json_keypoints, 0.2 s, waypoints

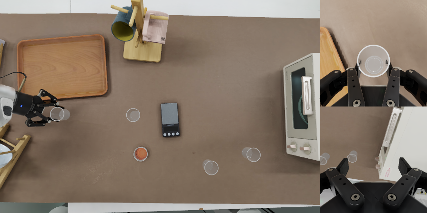R 502 -452 373, -8 -5 -100, 22 -98 3, 87. L 479 376 65, -20 -55 -81, -92 39 -4, 50. Camera 434 -16 865, 9 0 -100, 0 -100 0
{"right": {"points": [512.1, -446.1, 492.1, 490.4, -399.6, 371.1, 513.9, -504.2, 374.2]}, "left": {"points": [503.2, 441.3, 162.3, 447.1, 389.6, 63.2, 511.6, 361.9, 66.1]}}

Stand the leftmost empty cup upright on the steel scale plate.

{"left": {"points": [495.0, 442.2, 177.5, 435.7, 393.0, 78.9, 500.5, 365.2, 79.1]}}
